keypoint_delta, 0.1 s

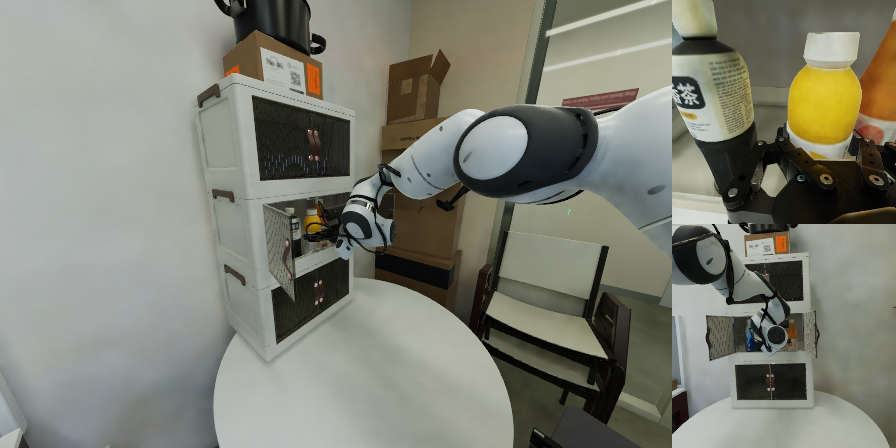R -102 255 802, -79 20 58, 59 0 81, 66. Camera 612, 0 25 97, 100 1 0

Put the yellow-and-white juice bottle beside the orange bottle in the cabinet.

R501501499491504488510504512
